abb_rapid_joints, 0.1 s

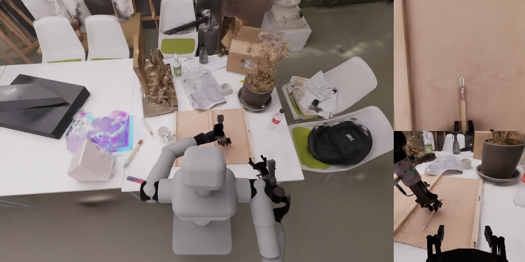R joints -66 9 34 -126 29 -6 33, 249 -336 162, 93 23 -29, 23 -97 -3, 71. L joints -55 -9 79 -53 -131 25 62, 419 -172 21, 13 -27 -95, -1 -96 27, 17. Camera -181 23 1357, 47 0 -88, -1 -100 -1
T_ROB_R: MoveAbsJ [-66.5,8.9,33.9,-126.1,28.7,-6.0,33.3], vmax, fine, tool0;
T_ROB_R: g_MoveTo 70.6;
T_ROB_L: MoveAbsJ [-55.3,-8.8,79.2,-53.3,-131.4,25.0,61.9], vmax, fine, tool0;
T_ROB_L: g_MoveTo 17.3;

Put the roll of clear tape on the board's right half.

T_ROB_L: g_MoveTo 19.2;
